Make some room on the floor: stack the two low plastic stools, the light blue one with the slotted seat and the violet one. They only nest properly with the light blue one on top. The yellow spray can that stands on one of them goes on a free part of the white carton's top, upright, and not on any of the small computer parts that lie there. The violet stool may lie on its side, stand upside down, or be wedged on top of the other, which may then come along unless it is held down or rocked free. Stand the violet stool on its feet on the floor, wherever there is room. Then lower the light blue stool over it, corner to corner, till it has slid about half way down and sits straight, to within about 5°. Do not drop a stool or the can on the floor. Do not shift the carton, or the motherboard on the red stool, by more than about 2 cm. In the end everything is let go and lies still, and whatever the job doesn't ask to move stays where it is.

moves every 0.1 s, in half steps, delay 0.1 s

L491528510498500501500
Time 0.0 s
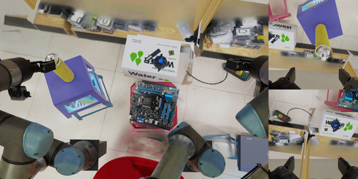C578 R589662311499587549400500499087 L409661307502587549400502501087

L470590530493496505500
L448650540488494507500
L449642529489494504500
L470578511494498500500
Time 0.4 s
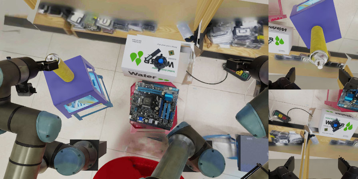C578 R589662311499587549400500499087 L402681312498590544400499498087

L492520503
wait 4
L501504502
L499506503
L500514506
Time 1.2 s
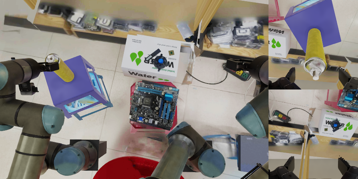C578 R589662311499587549400500499087 L401684312498590544400499498087

L499520509
L500526511
L498528511
L498528511
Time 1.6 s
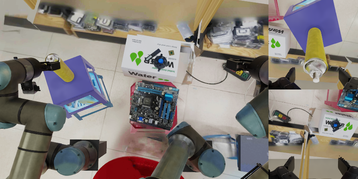C578 R589662311499587549400500499087 L401687314498590544400499498087

L498528511
L500528511
L500528511
L498528513
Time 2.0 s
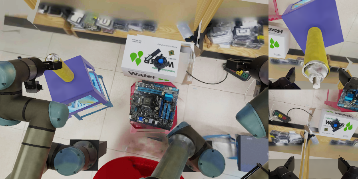C578 R589662311499587549400500499087 L400692316498590544400499498087

L498528513
L498530511
L500528511499500503500
L498528511
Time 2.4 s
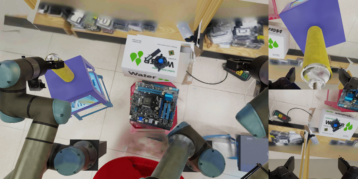C578 R589662311499587549400500499087 L400697319498590544400499498087

L498528513
L498528511
L499526509
L500518506
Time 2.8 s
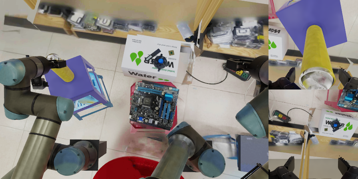C578 R589662311499587549400500499087 L400701321497590543400498498087

L499514504
L499506503500502500460
L498504501500502500460
L499502498500500500460
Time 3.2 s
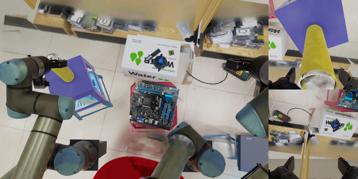C578 R589662311499587549400500499087 L400703322497590543400498498079

L500502500500500500460
L499504498500500500460
L499504498500500500460
L499502498500500500460
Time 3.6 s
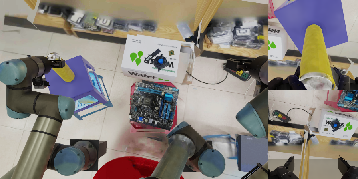C578 R589662311499587549400500499087 L400703322498590544400498498064

hold
hold
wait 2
L502486499
L502470499
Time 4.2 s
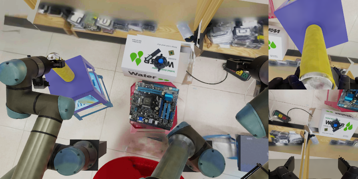C578 R589662311499587549400500499087 L400703322498590543400498498064

L517438513
L530418525502504499490
L556412544502508499490
L568424552502512499490
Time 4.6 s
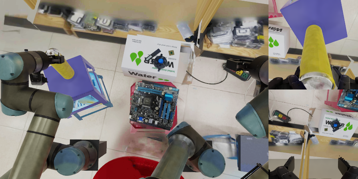C578 R589662311499587549400500499087 L404693324498590543400498500064

L562448548502510499490
L544464535502508499490
L521484516
L510490509
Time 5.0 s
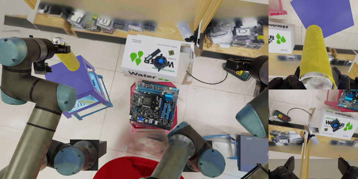C578 R589662311499587549400500499087 L413684332501590544400498506064

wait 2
L501496502
L501496502
hold
L506502511
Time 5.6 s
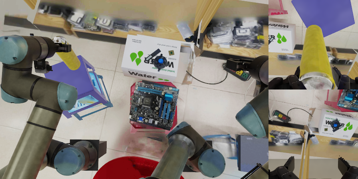C578 R589662311499587549400500499087 L414683332501590544400498506064

L524512536502504499490
L550528573502508499490
L579550608502514499490
L605572632502518499490
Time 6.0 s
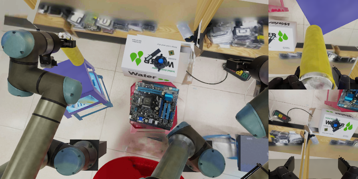C578 R589662311499587549400500499087 L419686341503589545400499509064

L627598648502522499490
L647624653504524499490
L660650649503526497490
L667672633503526497490
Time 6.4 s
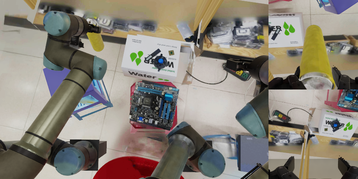C578 R589662311499587549400500499087 L443705368510588546403499523064

L668688614502526499490
L662696589502524499490
L649696565502524499490
L627682541504520499490
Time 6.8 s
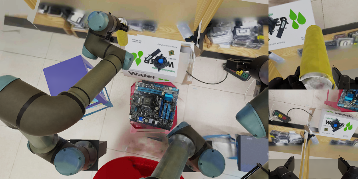C578 R589662311499587549400500499087 L473738388518588545407500538064

L604658524502518499490
L576622511502514499490
L546578505500510500490
L521536499
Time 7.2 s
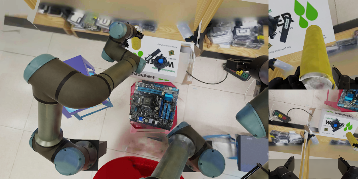C578 R589662311499587549400500499087 L491765392523587544412500547064

L506510500
L502502499
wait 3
L499504498
L499506498
L499514498
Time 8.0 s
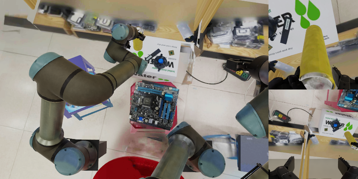C578 R589662311499587549400500499087 L492768392524587544413500548064

L499520498
L499524498
L499522498
L499518498
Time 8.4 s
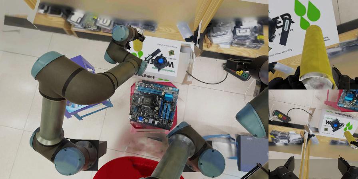C578 R589662311499587549400500499087 L492771392524587544413500548064

L499514498
L499512498
L499510498
L499508498499498498490
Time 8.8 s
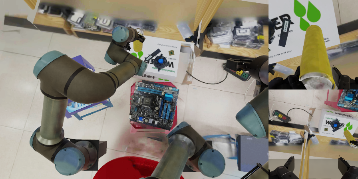C578 R589662311499587549400500499087 L492773392524587544413500548064

L500506500
L500504500500498500524
L498502501500500500524
L500500500500500500524
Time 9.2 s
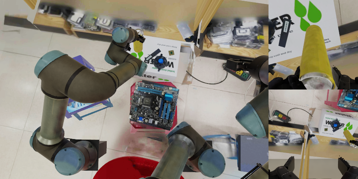C578 R589662311499587549400500499087 L492774392524587544412500548067

L500500500500500500518
L497500499500500500505
hold
hold
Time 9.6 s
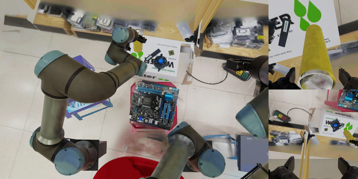C578 R589662311499587549400500499087 L492774392524586544412500548087

hold
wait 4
L498488494
L493474488
L485444471
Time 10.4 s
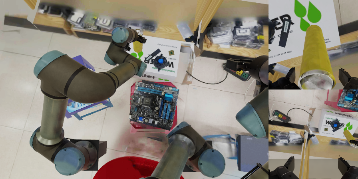C578 R589662311499587549400500499087 L492773391524587544412500548087

L479424461
L475414454496504501500
L473418454492508503500
L472436459483518506500
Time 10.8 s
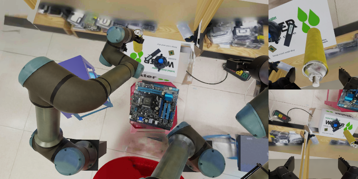C578 R589662311499587549400500499087 L488760385524587542413501549087

L473450465479524506500
L473462472473528508500
L473462472472528506500
L473464472471528508500
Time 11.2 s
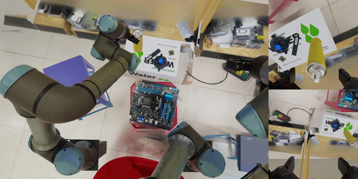C578 R589662311499587549400500499087 L483751378526593526421505561087

L473464472472530506500
L473464472473530508500
L473464472472530506500
L473464472471530508500
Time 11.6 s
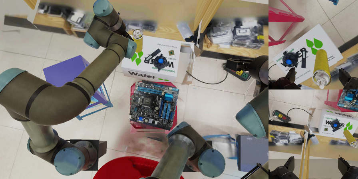C578 R589662311499587549400500499087 L477745372524597503433514573087

L473466472471530508500
L473470473473528508500
L476472475475526507500
L481480481481518505500
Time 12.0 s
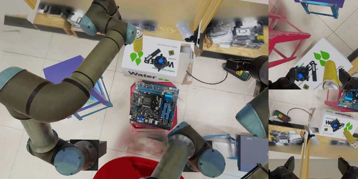C578 R589662311499587549400500499087 L472739367518597482447525581087

L487486488486514503500
L494496496494506502500
hold
hold
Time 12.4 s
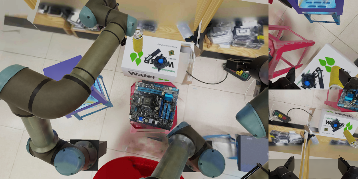C578 R589662311499587549400500499087 L470736364514595473453530583087

hold
L497512492497504503500
L486536473489514510500
L467568444478530521500
